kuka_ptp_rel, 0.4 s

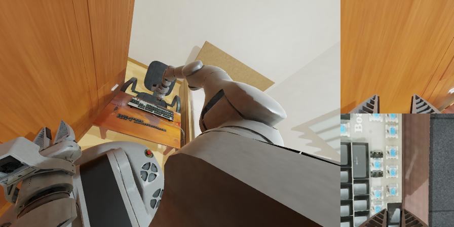R joints 39 -46 -142 -43 60 -23 48, 536 -552 51, 6 -6 -100, 72 -69 9, 14. L joints 122 -3 40 -155 15 14 18, 341 67 286, 93 -2 -36, 10 -95 30, 35. Base. Head -43 54. Camera 43 -22 687, 37 -64 -67, -56 -73 39

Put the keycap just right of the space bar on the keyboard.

R: PTP_REL {A1 -1.49, A2 0.61, A3 0.45, A4 1.45, A5 0.37, A6 0.59, A7 -0.15}
R: GRIP(10.3)
L: GRIP(35.9)
